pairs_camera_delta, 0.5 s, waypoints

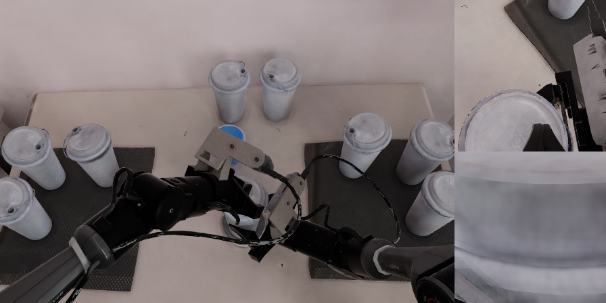R 36 123 829, -76 -23 61, 55 -72 42, 69. L 30 65 718, 55 5 83, 75 41 -52, 0. Camera 848, -3 -51 -86

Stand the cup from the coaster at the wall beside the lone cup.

R: position x=+2 y=+4 z=+1 rotation rx=-0.6 ry=+0.4 rz=-0.4 grip=+24 | L: position x=+0 y=+0 z=+0 rotation rx=+0.0 ry=+0.0 rz=-0.2 grip=+73
